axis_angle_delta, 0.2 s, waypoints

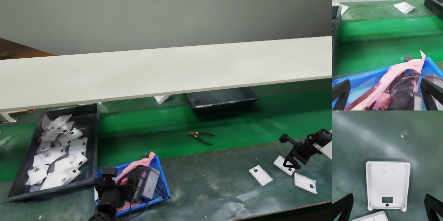R 567 -555 56, 13 12 -98, 64 -77 0, 88. L 441 242 180, 92 -1 -38, -1 -100 0, 89. Base. Camera 156 60 808, 71 0 -70, -1 -100 0

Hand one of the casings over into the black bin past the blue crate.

right position: -0.4 0.2 -0.4; rotation: 0.49 0.87 0.08 0.5; gripper: 9.0
base: 0.0 0.0 0.0
